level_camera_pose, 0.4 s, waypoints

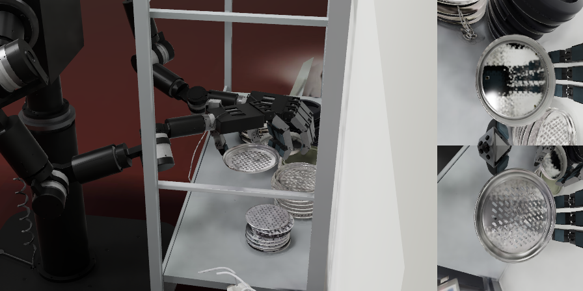R 67 962 1667, -1 100 0, -97 -1 26, 95, tips -105 -39 145, -148 -158 133, -125 -181 132, -97 -198 125. L 178 1073 1866, 1 100 -1, 94 -1 34, 94, tips -109 41 144, -147 158 133, -122 179 132, -93 194 126. Camera 1183, 0 49 87, 100 0 0
R517740667499600500403499526095t500500500i500500500m500500500r500500500 L544768716501600499594499534094t500500500i500500500m500500500r500500500

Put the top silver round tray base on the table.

R518740666500600499404500526093t500501500i499499500 L514772713494600502599505511093r500499500
